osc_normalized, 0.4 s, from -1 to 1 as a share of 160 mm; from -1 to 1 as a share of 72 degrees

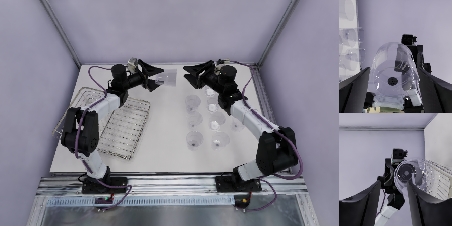R 405 -71 324, 75 66 -8, -5 -7 -100, 43. L 421 43 278, 50 -86 -6, 6 -3 100, 71. Camera -177 5 960, 51 0 -86, -1 -100 -1

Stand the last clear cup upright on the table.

[0.000, 0.001, 0.003, 0.003, 0.000, 0.001, 0.02, 0.003, -0.005, 0.006, 0.002, -0.001, -0.002, 0.33]
